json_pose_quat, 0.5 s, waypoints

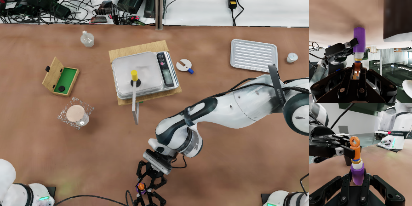R 60 62 51, -75 53 -40, 58 82 0, 40. L 55 57 133, 91 39 -16, -40 92 -1, 22. Camera 3 0 1023, 42 2 -91, 3 -100 -1
{"right": {"position": [0.060, 0.062, 0.051], "rotation": [0.525, -0.253, -0.796, -0.165], "gripper": 0.040}, "left": {"position": [0.055, 0.057, 0.133], "rotation": [0.636, -0.157, 0.744, 0.130], "gripper": 0.022}}

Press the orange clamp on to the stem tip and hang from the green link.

{"right": {"position": [0.066, 0.060, 0.047], "rotation": [0.522, -0.258, -0.796, -0.166], "gripper": 0.000}, "left": {"position": [0.058, 0.059, 0.187], "rotation": [0.636, -0.151, 0.745, 0.131], "gripper": 0.000}}
